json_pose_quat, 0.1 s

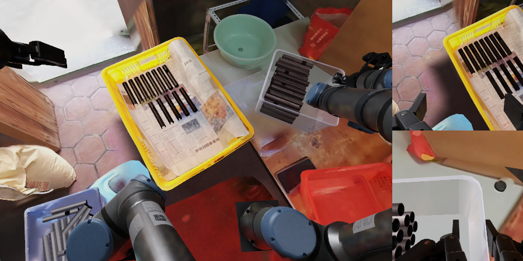R 524 -650 117, 57 -22 -79, -45 -89 -8, 30. L 375 301 432, 50 0 -87, -1 -100 -1, 87. Camera 71 -3 759, 38 -4 -92, -6 -100 2
{"right": {"position": [0.524, -0.650, 0.117], "rotation": [0.038, 0.916, -0.235, 0.323], "gripper": 0.030}, "left": {"position": [0.375, 0.301, 0.432], "rotation": [0.002, -0.967, 0.007, -0.256], "gripper": 0.087}}

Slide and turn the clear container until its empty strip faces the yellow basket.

{"right": {"position": [0.523, -0.649, 0.106], "rotation": [0.038, 0.916, -0.234, 0.322], "gripper": 0.023}}
